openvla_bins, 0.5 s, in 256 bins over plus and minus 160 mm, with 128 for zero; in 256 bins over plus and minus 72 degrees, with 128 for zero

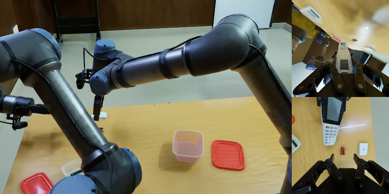R -202 72 1223, -18 84 51, 0 -52 85, 70. L -344 59 1178, 99 15 6, -6 -1 100, 54. Camera 775, 0 -86 -51

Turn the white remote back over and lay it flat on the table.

132 141 137 128 134 117 204 103 164 111 30 100 128 41
